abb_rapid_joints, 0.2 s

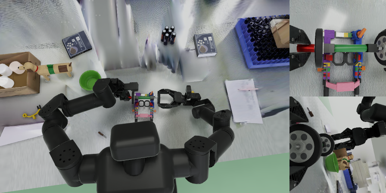R joints -38 -47 91 -59 -84 -42 72, 380 -129 98, 6 100 2, 96 -5 -26, 88. L joints -59 38 -76 -120 0 71 -64, 388 59 108, -1 -27 -96, -100 5 0, 18. Camera 43 -41 1224, 30 -1 -96, -4 -100 -1
T_ROB_R: MoveAbsJ [-38.2,-46.7,91.2,-58.9,-83.6,-42.2,72.5], vmax, fine, tool0;
T_ROB_R: g_MoveTo 87.7;
T_ROB_L: MoveAbsJ [-58.9,37.8,-76.0,-119.7,-0.4,71.3,-64.5], vmax, fine, tool0;
T_ROB_L: g_MoveTo 17.7;

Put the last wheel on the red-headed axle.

T_ROB_R: MoveAbsJ [-38.2,-45.8,91.4,-59.3,-83.0,-42.2,71.3], vmax, fine, tool0;
T_ROB_R: g_MoveTo 46.3;
T_ROB_L: g_MoveTo 0.0;
